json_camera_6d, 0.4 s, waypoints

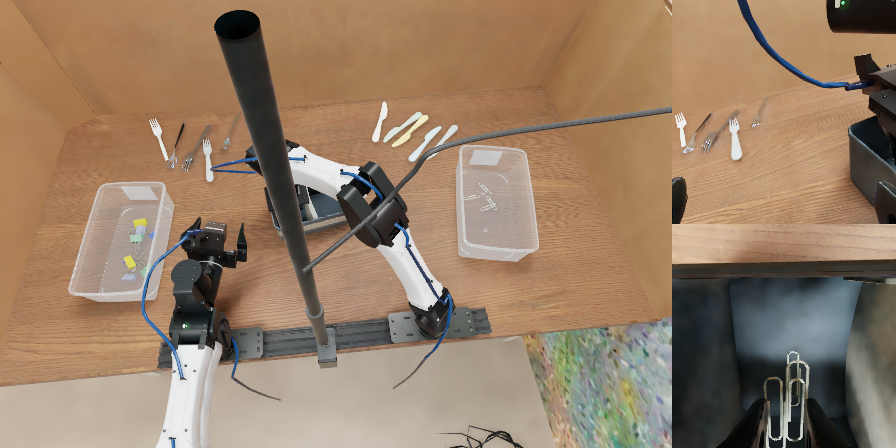R -126 -39 1029, -4 39 92, 97 -21 14, 20. L -265 3 887, 5 -83 56, 98 14 12, 93. Camera 965, -2 -46 -89
{"right": {"position": [-0.126, -0.039, 1.029], "rotation": [-0.252, -0.893, 0.372, 0.967, -0.215, 0.139], "gripper": 0.020}, "left": {"position": [-0.265, 0.003, 0.887], "rotation": [0.181, -0.544, -0.819, 0.982, 0.144, 0.121], "gripper": 0.093}}

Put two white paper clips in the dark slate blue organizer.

{"right": {"position": [-0.119, -0.021, 1.047], "rotation": [-0.264, -0.879, 0.398, 0.964, -0.248, 0.092], "gripper": 0.015}, "left": {"position": [-0.265, 0.003, 0.887], "rotation": [0.181, -0.543, -0.820, 0.982, 0.145, 0.122], "gripper": 0.093}}
